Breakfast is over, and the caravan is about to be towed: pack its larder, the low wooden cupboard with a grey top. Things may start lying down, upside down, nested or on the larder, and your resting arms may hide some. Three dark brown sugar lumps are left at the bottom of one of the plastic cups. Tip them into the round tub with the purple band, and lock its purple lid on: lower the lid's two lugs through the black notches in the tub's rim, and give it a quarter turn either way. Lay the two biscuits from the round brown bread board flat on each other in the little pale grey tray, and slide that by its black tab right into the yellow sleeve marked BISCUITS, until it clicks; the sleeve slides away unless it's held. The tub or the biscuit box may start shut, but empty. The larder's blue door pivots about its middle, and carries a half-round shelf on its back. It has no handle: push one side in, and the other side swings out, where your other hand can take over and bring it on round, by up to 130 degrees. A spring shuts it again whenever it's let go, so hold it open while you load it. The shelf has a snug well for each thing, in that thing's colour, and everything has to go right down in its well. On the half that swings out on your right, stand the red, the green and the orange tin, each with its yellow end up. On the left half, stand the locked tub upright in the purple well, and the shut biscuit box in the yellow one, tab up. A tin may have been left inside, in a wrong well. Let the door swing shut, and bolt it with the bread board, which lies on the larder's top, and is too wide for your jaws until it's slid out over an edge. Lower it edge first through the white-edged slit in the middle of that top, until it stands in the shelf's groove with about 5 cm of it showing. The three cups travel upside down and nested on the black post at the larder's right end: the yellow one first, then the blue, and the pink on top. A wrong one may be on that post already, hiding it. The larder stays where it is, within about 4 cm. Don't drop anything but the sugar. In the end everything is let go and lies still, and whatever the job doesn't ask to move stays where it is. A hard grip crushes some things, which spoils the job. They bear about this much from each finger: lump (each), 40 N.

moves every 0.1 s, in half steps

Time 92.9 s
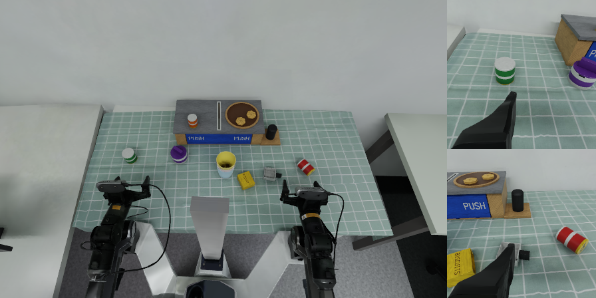C558 R571698334503531595600501496101 L425703339502537593600493501100

R493464514497496503500
R487426525494490507500
R474400541497486508500
R468392553502484506500
R453406559504482505500
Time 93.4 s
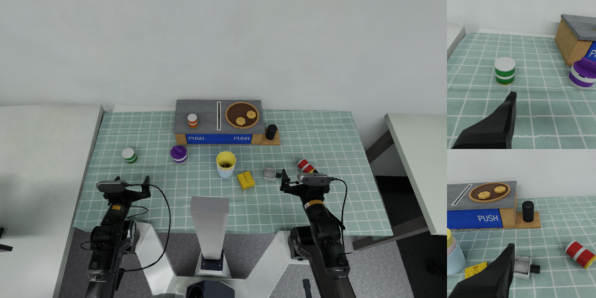C558 R567684340495535594600507503101 L425703339502537593600493501100

R440416563506478504500
R431432558504478505500
R426444551504478505500
R433456542503482503500
R426464536502482504500
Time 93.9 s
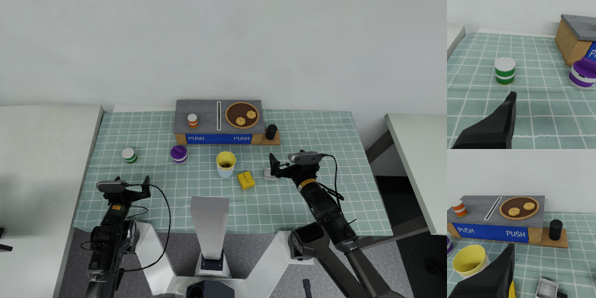C558 R554673349478533592597510520101 L425703339502537593600493501100

R421470534502480504500
R422476531499480503500
R418484526496478502500
R412488523497474503500
R410490519497474503500
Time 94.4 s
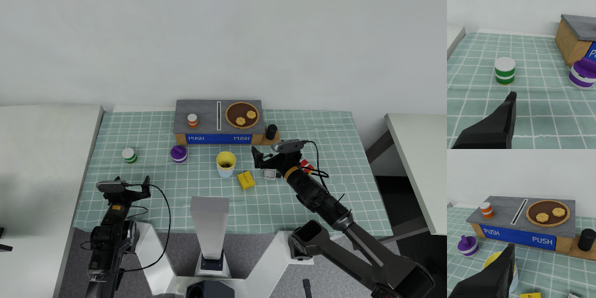C558 R538670354463535586593514534101 L425703339502537593600493501100

R409496515497472503500
R405500512495472504500
R408504509496472506500
R407506505494472507494
R406506503495472509494
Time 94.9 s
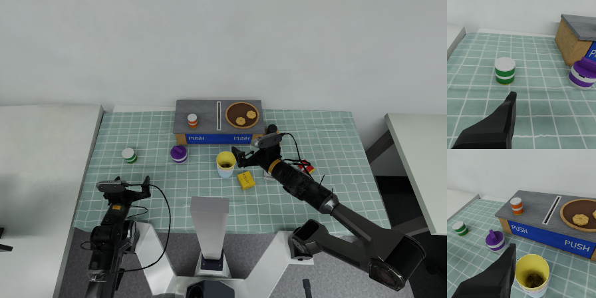C558 R520672356448538576585519549097 L425703339502537593600493501100

R408506504495474509500
R407510505497474508500
R406508503498474510500
R405510501498474512500
R404512504499478513500
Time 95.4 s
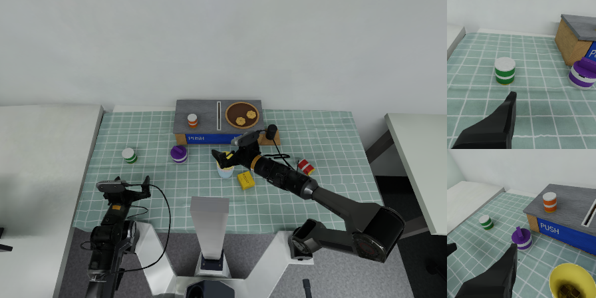C558 R502676356434537565574525562095 L425703339502537593600493501100

R404512504499480513500
R405512508502482514500
R409516511502486514495
R410520513504488515495
R412520514506490515500
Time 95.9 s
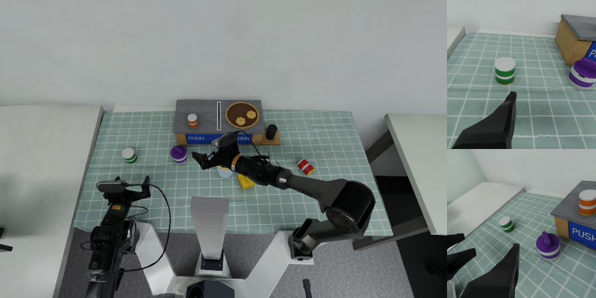C558 R484681357424532556565532569091 L425703339502537593600493501100

R416526518508494514500
R420532521510496513500
R423536524512498512500
R432544525515504509500
R439550526516508506500
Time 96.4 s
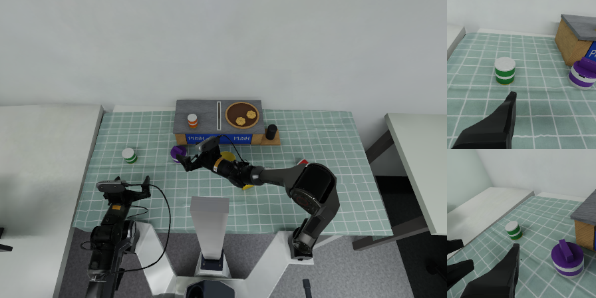C558 R469691361421525557562533571091 L425703339502537593600493501100

R444552526518510506500
R455560528519514503495
R463566526522516499495
R472570525523518497500
R482572523523520492500
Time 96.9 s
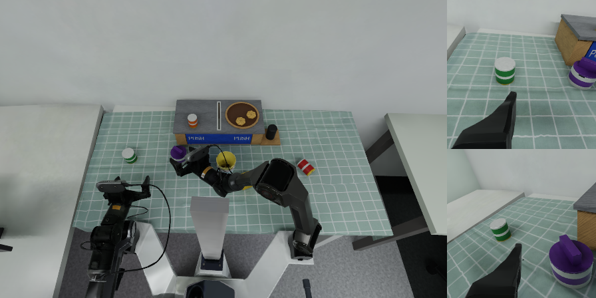C558 R461707365428519566569524568087 L425703339502537593600493501100

R491568519522520491500
R496560515522518491500
R498542512518514492500
R501532508517512493500
R503528507515510494500
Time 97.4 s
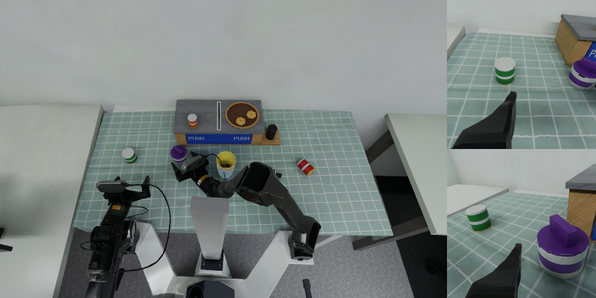C558 R461719368436516575577512562087 L425703339502537593600493501100

R504526505513508494500
R504522505510508493500
R502518504510506493500
R501514502509506496500
R501516502509506496500
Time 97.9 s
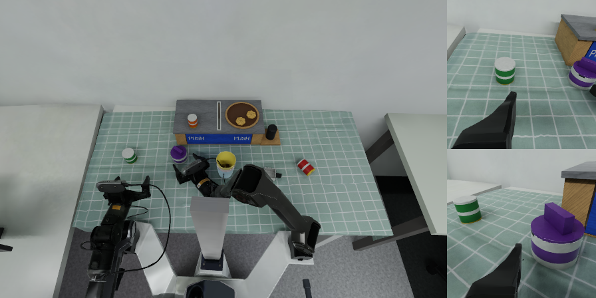C558 R462723368440515579580506560087 L425703339502537593600493501100

R501516502509506496500
R501514502509504496500
R501508502507502497500
hold
hold
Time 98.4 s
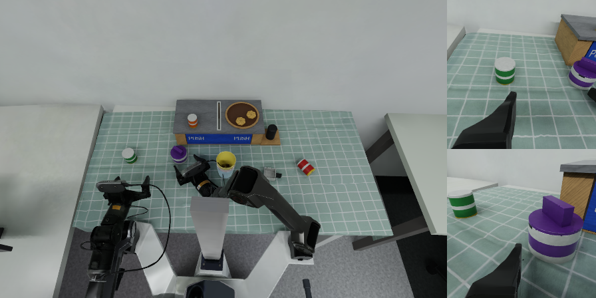C558 R463726368442514580581503558087 L425703339502537593600493501100

hold
R486504517 L502494499492498491500
R476510530 L506490499481496482500
R470512541503500497500 L507486501476492475491
R471516545 L508484503474492474491
